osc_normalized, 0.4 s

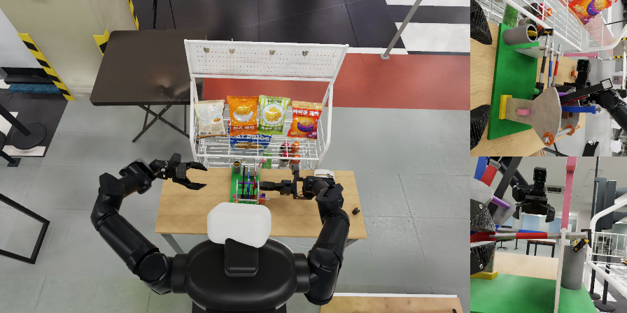R 456 -97 93, 7 100 0, 11 -1 -99, 12. L 475 141 138, 5 -88 -47, -100 -5 0, 80. Camera -112 20 1347, 50 -1 -86, 0 -100 1

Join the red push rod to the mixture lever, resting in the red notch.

[0.000, -0.003, 0.002, -0.005, 0.000, 0.001, 0.43, 0.000, 0.000, 0.000, 0.000, 0.000, 0.000, -0.71]
